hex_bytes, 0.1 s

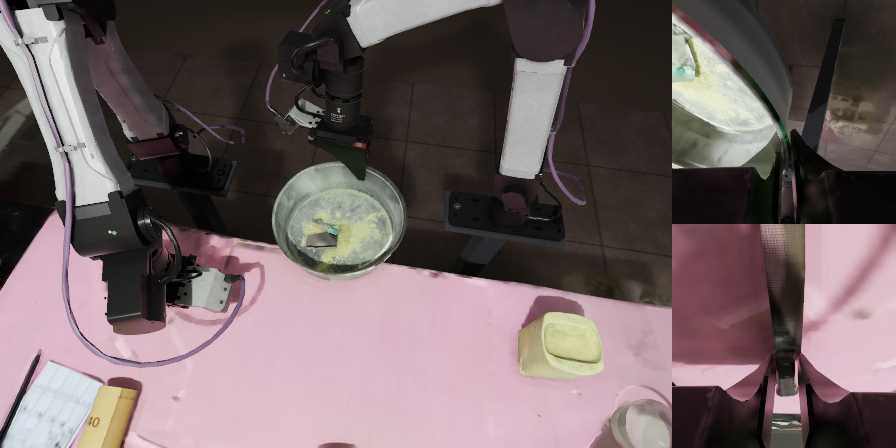R -308 625 225, -13 99 2, -15 0 -99, 17. L 40 565 425, -4 95 -30, 28 30 91, 6. Camera 637, 0 87 49, 100 0 0

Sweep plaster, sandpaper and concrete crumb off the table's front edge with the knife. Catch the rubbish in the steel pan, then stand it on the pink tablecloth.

800800800800800800FFF7B776D82E7FE7F77DBFFF
